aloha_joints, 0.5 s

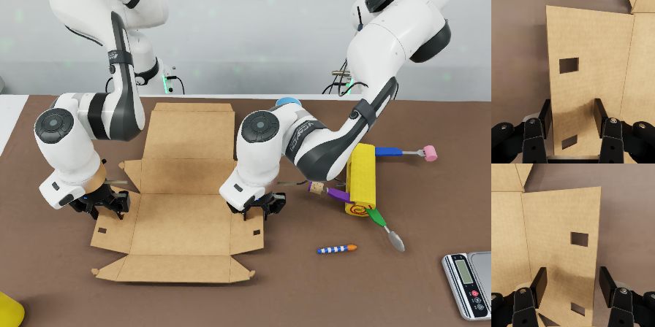R joints 10 17 -10 -114 4 131 0, 600 -381 41, 0 0 -100, 0 -100 0, 62. L joints -9 47 -44 -77 33 112 -52, 594 -12 37, -1 -1 -100, 1 -100 1, 49. Camera 1064 -33 896, -59 -1 -81, -1 100 0
[-0.156, 0.822, -0.764, -1.350, 0.583, 1.954, -0.913, 0.55, 0.179, 0.293, -0.169, -1.992, 0.072, 2.286, -0.003, 0.71]

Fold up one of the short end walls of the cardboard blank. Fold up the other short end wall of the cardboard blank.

[-0.180, 0.826, -0.743, -1.315, 0.584, 1.937, -0.894, 0.56, 0.179, 0.293, -0.170, -1.992, 0.072, 2.286, -0.003, 0.71]
